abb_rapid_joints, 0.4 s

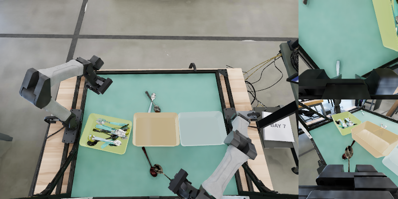R joints 46 138 123 -74 50 90, -299 -86 91, 48 60 -65, 77 -64 -2, 5. L joints 62 88 54 -54 9 92, 228 341 77, -5 -16 -99, -83 55 -5, 44. Camera -297 19 1019, 42 0 -91, -1 -100 -1
T_ROB_R: MoveAbsJ [46.0,137.7,122.7,-74.2,49.7,90.3], vmax, fine, tool0;
T_ROB_R: g_MoveTo 5.2;
T_ROB_L: MoveAbsJ [62.3,88.0,54.3,-53.9,9.3,91.5], vmax, fine, tool0;
T_ROB_L: g_MoveTo 44.5;

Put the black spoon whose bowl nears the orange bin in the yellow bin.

T_ROB_R: MoveAbsJ [46.0,137.7,122.6,-74.2,49.8,90.3], vmax, fine, tool0;
T_ROB_R: g_MoveTo 0.0;
T_ROB_L: MoveAbsJ [66.7,94.8,60.0,-52.8,11.3,100.4], vmax, fine, tool0;
T_ROB_L: g_MoveTo 45.0;
